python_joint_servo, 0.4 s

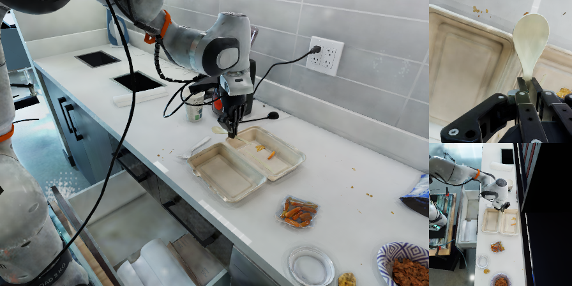R joints 5 12 -5 -120 0 133 78, 582 -5 94, 2 -2 -100, 98 19 2, 10. Camera 32 -481 576, 57 58 -58, 71 -70 0
arm.servo_j([0.084, 0.201, -0.090, -2.092, 0.000, 2.320, 1.364])
arm.gripper.move(0.010)

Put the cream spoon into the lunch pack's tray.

arm.servo_j([0.026, 0.304, -0.145, -1.939, 0.064, 2.240, 1.479])
arm.gripper.move(0.000)
